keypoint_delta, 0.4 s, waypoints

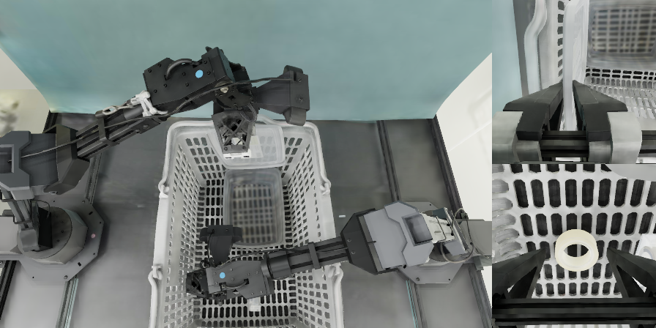R -41 816 31, 1 100 0, 100 -1 2, 60. L 2 520 300, 15 97 16, 3 16 -99, 4. Camera 840, 2 92 40, 100 -2 0

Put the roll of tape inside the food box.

R501501500507501501494500500 L500500500500499504500501496
